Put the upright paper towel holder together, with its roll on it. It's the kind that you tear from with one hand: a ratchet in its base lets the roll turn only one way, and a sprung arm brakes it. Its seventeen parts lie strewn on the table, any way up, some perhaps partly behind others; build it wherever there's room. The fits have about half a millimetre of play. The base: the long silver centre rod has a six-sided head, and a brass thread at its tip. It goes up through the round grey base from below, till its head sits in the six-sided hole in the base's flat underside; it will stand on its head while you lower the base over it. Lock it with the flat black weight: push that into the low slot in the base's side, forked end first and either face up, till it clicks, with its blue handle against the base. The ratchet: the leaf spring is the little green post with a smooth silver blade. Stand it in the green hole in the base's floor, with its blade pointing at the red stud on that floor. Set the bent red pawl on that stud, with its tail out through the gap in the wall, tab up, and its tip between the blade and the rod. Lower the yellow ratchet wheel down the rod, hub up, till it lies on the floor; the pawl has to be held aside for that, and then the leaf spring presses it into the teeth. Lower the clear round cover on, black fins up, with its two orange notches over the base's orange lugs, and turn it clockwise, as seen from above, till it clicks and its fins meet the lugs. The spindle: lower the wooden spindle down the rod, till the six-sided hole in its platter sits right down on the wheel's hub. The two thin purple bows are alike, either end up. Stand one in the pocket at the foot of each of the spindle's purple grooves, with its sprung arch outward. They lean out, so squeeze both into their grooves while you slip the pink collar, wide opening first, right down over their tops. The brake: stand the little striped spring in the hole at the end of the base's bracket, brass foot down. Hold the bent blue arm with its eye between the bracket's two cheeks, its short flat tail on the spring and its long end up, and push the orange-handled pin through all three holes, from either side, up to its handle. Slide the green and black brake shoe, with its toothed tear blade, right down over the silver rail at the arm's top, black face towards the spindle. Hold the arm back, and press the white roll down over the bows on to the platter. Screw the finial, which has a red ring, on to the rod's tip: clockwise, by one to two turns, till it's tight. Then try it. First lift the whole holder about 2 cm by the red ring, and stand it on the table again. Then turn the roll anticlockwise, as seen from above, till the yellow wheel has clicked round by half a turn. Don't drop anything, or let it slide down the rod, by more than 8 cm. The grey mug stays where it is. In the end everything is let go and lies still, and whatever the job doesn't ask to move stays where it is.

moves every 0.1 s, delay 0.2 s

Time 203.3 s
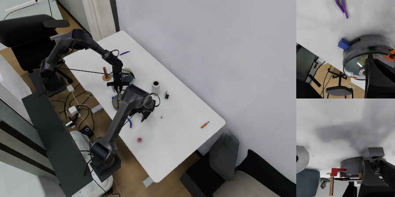C557 R464767408445575537445502416022 L447756428500594466600502505005

L503500503
L502500502
L502500502
hold
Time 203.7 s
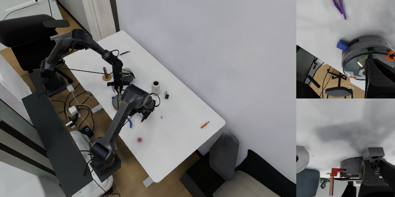C557 R464767408445575537445502416022 L448757428501594466600501505005

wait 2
L502500500
L501501501
L500502501
L499502500500501500495
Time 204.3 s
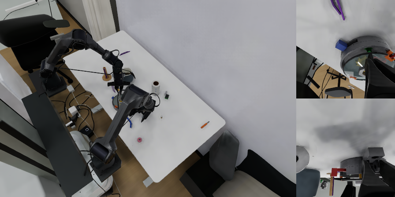C557 R464767408445575537445502417022 L448757428502594467600500505005

L500502500
hold
hold
hold
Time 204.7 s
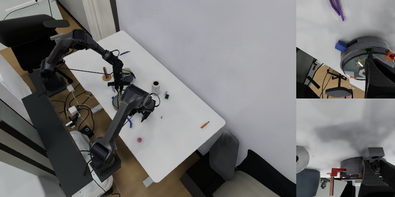C557 R464767408445575537445502417022 L448757428501594466600500504005

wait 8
L498501501
L498500501
L497499500
L496499500
L496499501
L496499500
L496499500
L496499500
L496499500
L496499500
L496499500
L497499500
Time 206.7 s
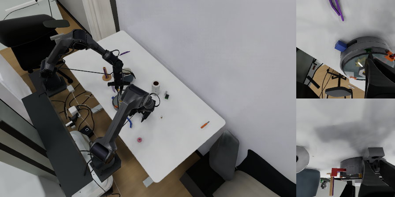C557 R464767408445575538445502417022 L448757428502594466600500505005

hold
hold
L503498501
L503498501
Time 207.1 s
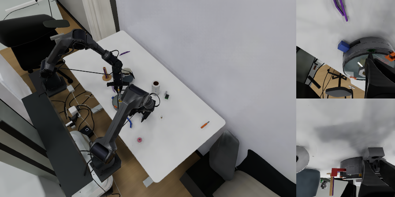C557 R464767408445575538445502417022 L447757428501594466600501505005

L502498501
L502498500
L502498500
L502498500
L502498500
L502498500
L502498500
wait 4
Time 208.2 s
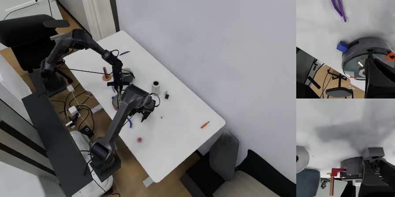C557 R464767408445575538445502417022 L447757429501594467600500504005

hold
L499501500
L500502500
L500503500
L500503499
L499504499
L498504499
L498503500
L498503500
L498504499
L499503499
L499503499
L499503500
L499503500
hold
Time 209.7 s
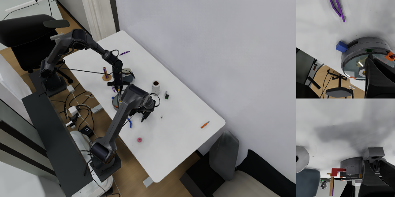C557 R464767408445575538445502417021 L448757429501594467600500504005

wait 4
L501500500
L501501500
L501502500
L501502500
L501502500
hold
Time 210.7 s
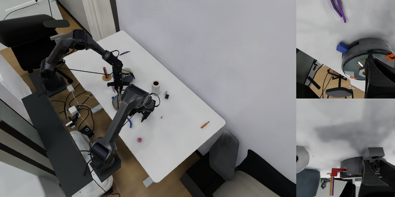C557 R464767408445575538445502417021 L447758429501594466600500505005

hold
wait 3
L502500500
L501501500
hold
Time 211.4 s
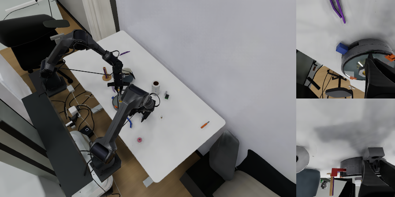C557 R464767408445575538445502417021 L448759429501594467600500505005

L500502500
L500503500
L500503500
L500503500
L500504500
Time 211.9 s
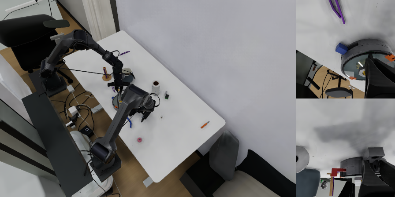C557 R464767408445575538445502417021 L448759429502594466600500505005

L500504500
L500504500
L500504500
L500504500
L499504500
L499504500
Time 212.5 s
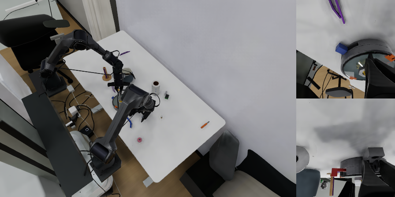C557 R464767408445575538445502417021 L448759429501594466600500504005

L499504500
L499504499
L499504499
L499503500
L498503500
L498503500
L498502500
L497502500
L497502500
L497502500
L497502500
L497501500
L497501500
L497501500
L497501500
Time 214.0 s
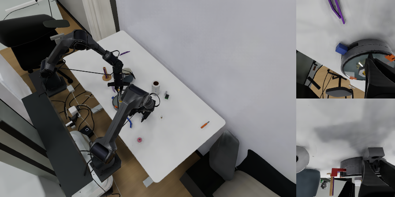C557 R464767408445575538445502417021 L448759429502594466600500504005

L497501500
L497501500
L498501500
L498500500
L498500500
L498499500
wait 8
L498498499
L499498499
hold
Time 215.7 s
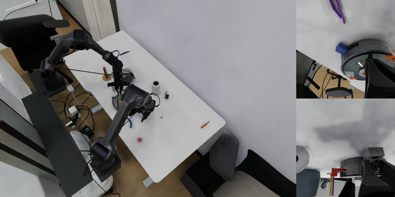C557 R464767408445575538445502417021 L448759429502594466600500505005

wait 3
L500497499
L500498499
L500498499
L501497499
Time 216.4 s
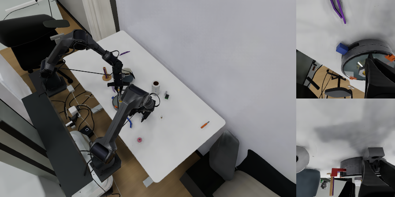C557 R464767408445575538445502417021 L447759429501594466600501506005

L501497499
L501498499
L501498499
L501498499
L501498499
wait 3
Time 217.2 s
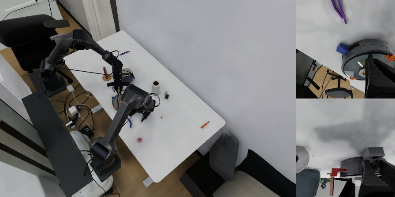C557 R464767408445575538445502417021 L447758428502594467600500505005

hold
hold
L500499498
L500499498
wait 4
L500501499
hold
L500502499
L500503499
L500503499
L500504499
L500504500
L500505500
L500505499
L500506500
L500506500
L500507500
L500507500
L500507500
L500506500
L500506500
L500505500
L500505500
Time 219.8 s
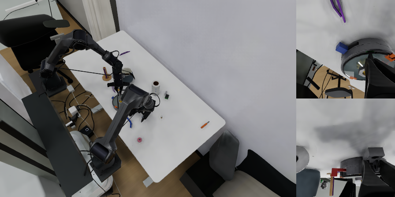C557 R464767408445575538445502417021 L448758428502594467600500505005

L500504500
L500504500
L500504500
L500504500
L499504501499500500495
L499504501
L499504502
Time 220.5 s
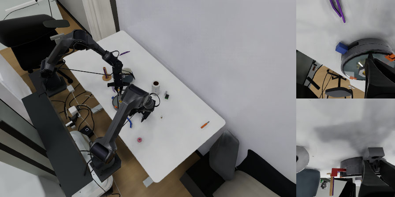C557 R464767408445575537445502417021 L448759428502594466600500505005

L499503502499500499495
L499503502
L498503502
L498502502
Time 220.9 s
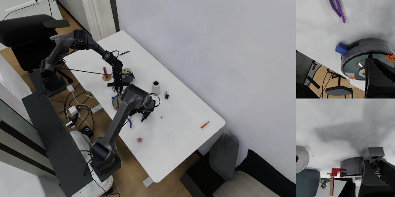C557 R464767408445575538445502417021 L448759428503593464600499505005

L498502503
L497502503
L497501503
L497501503
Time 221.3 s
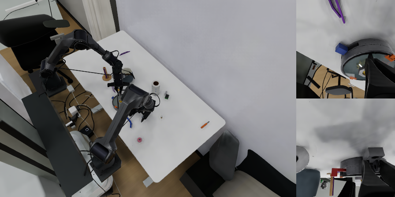C557 R464767408445575538445502417021 L448759428503593464600499505005

L497501503
L496501503
L496501503
L497501503
L498500502
L498500502
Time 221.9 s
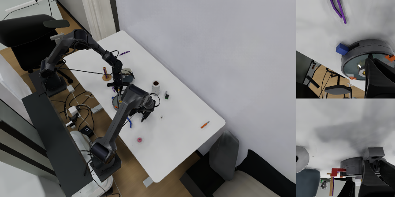C557 R464767408445575538445502417021 L447759429503593463600499506005

L498500502
L498500501
hold
L499501500502502502495
L500501500503502503495
L500501500503501503495
hold
L501502501
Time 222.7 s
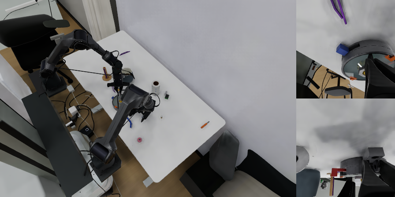C557 R464767408445575538445502417021 L447759429502594466600500505005

L501502501
hold
hold
hold
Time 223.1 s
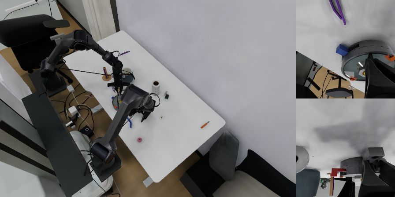C557 R464767408445575538445502417021 L447759429501594467600500504005

hold
hold
hold
hold
